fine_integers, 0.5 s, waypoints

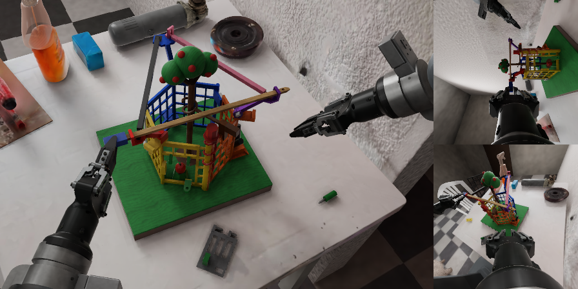R 447 -187 203, 40 52 -76, 54 -80 -26, 19. L 492 136 254, 81 -58 2, 3 0 -100, 14. Camera 66 184 845, 51 -28 -81, -38 -92 8
44675,-18748,20312,-25197,-6496,-7631,1880,49155,13595,25417,-8257,16309,-16534,1377

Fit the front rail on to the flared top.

44776,-18749,20315,-25188,-6486,-7630,1930,49109,12964,25417,-8285,16340,-16541,4402
